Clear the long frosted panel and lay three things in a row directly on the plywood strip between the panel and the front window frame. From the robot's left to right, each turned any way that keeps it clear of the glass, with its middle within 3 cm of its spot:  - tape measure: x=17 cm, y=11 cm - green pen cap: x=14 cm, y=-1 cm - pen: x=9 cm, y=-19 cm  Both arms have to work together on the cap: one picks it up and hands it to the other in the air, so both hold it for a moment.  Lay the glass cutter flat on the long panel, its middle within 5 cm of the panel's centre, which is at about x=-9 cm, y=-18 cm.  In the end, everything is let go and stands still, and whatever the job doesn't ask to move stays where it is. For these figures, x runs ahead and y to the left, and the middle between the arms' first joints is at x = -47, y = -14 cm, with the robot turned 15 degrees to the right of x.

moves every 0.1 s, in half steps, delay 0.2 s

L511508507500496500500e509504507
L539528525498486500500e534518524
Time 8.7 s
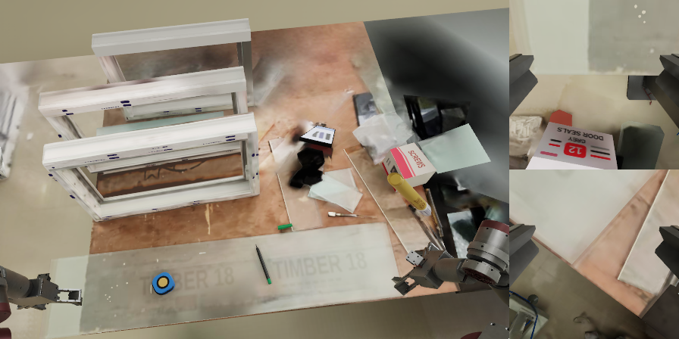C560 R598773327494596528568483571083e650729295 L365771301499600502599501512082e333725270

L580554543498476502500e565534544
L616572558502470504500e598544557
L644580561505468507500e622546558
L661576557513470510500e639542550
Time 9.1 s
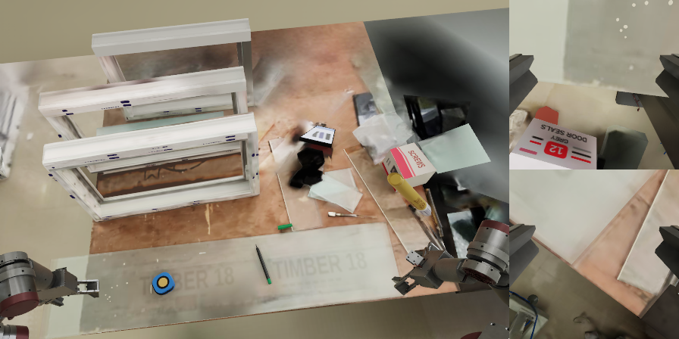C560 R598773327494596528568483571083e650729295 L377779307497600501596503528082e342729276

L666562549519476508500e643536536
L656546540524484505500e632526521
L630528529522488502500e606516510
L583512513514494502500e566508503
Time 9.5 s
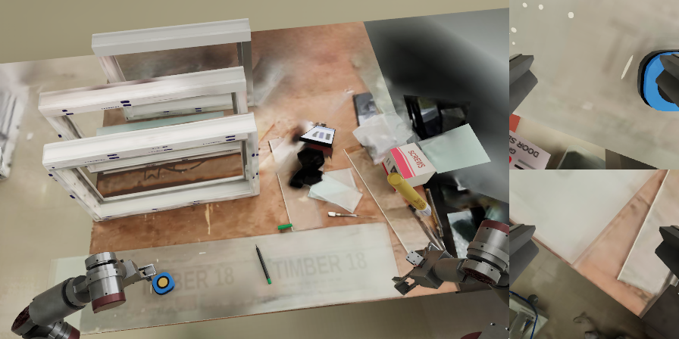C560 R598773327494596528568483571083e650729295 L408793319490599510586504550082e368737285

L536502504506500501500e526504499
L508500501
hold
hold
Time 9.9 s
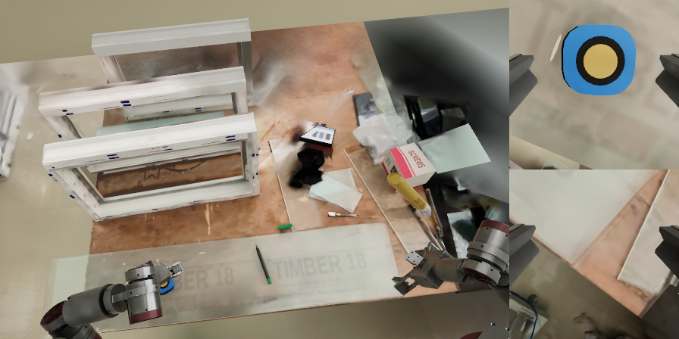C560 R598773327494596528568483571083e650729295 L423796322488598518584501554082e382739286

hold
L500518502502502500500e493508493
L503548506502506500500e486518484
L502554504502506500500e486518482
L498528500e491510489
L496508500
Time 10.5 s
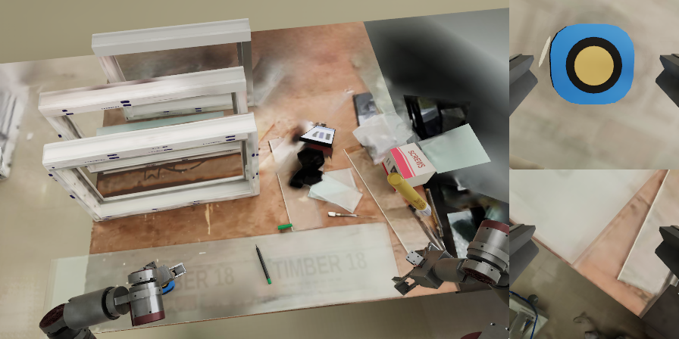C560 R598773327494596528568483571083e650729295 L424800323488597520586500552082e381740285

hold
hold
hold
L500500500500500500460
L500500500500500500460
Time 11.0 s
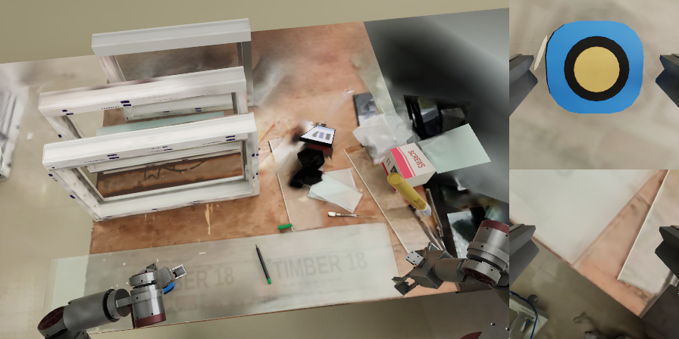C560 R598773327494596528568483571083e650729295 L423804323488597520586500551082e380742283

L500500500500500500460
L500500500500500500460
L500500500500500500460
L500500500500500500460
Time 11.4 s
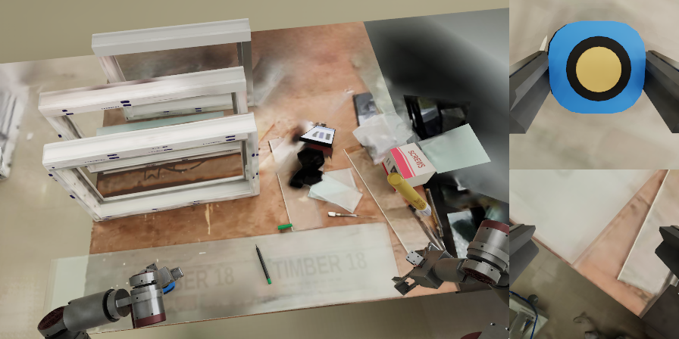C560 R598773327494596528568483571083e650729295 L423804323488597520586500551058e380742284

L500480500
L500460500
L482442518
L464432534
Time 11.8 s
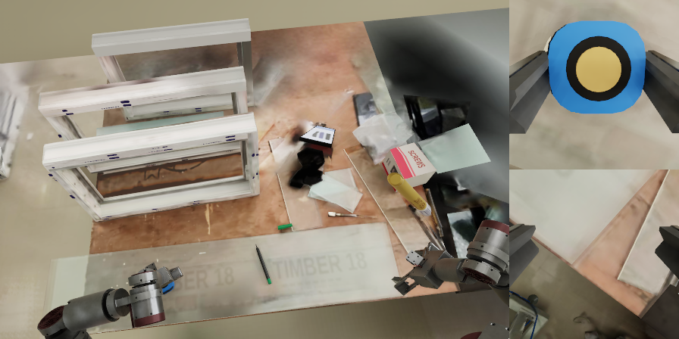C560 R598773327494596528568483571083e650729295 L423801323488597520586500551058e379740284

L453426545
L450426547
L471456529
L491486511e491480509
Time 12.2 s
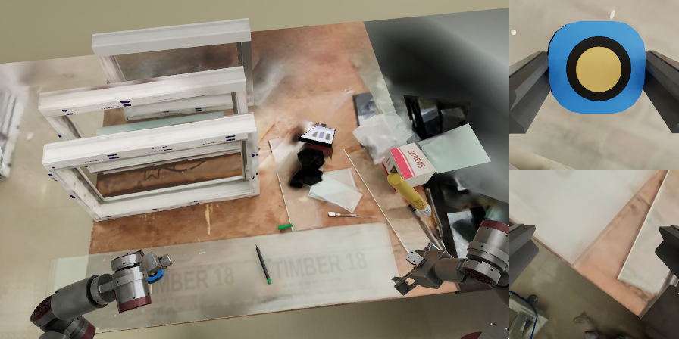C560 R598773327494596528568483571083e650729295 L416787329489597520586500550058e377734289

Le495488506
hold
hold
hold
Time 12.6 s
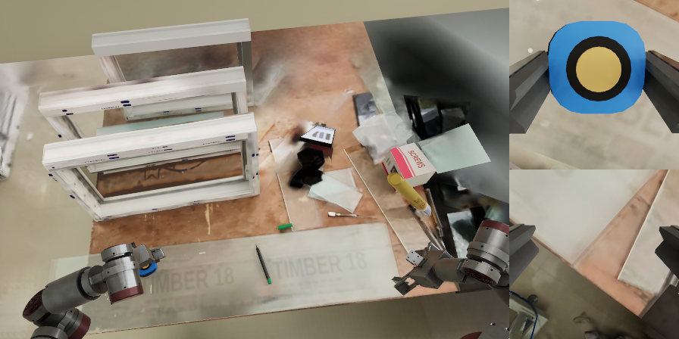C560 R598773327494596528568483571083e650729295 L413784331488597520586500551058e375730291

L495506507498500502490e498496502
L481522526496500502490e484492502
L460540554494500499490e466488498
L431554577494500497490e452486497
L403556590e444482494
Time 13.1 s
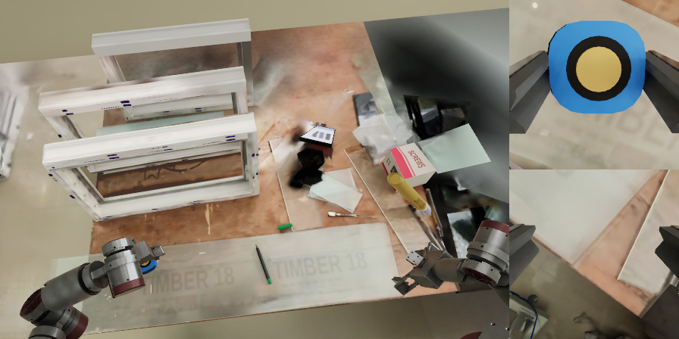C560 R598773327494596528568483571083e650729295 L411787336488598518587501550058e372729291

L380552595502494500490e445480492
L373542590506494501490e451480490
L385528571508494501490e459484491
L421514541506494503490e475490493
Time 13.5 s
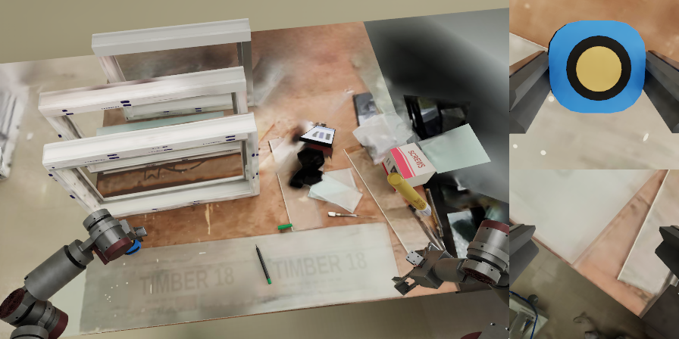C560 R598773327494596528568483571083e650729295 L394798352490598516587501549058e363726291

L466504514e490496499
L494500503
hold
hold
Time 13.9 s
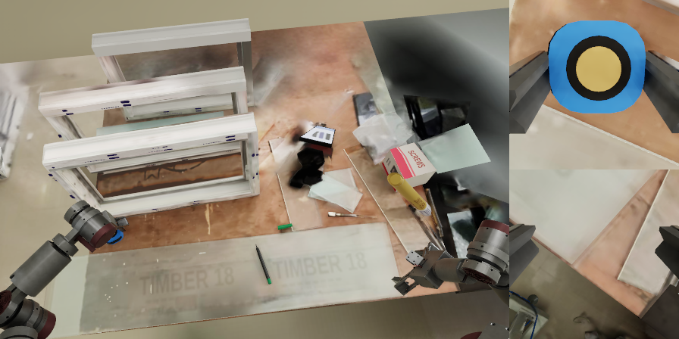C560 R598773327494596528568483571083e650729295 L376802362487597520585500552058e358724289

hold
L502502502
L500504502
L500504500
L500506498
L500506500
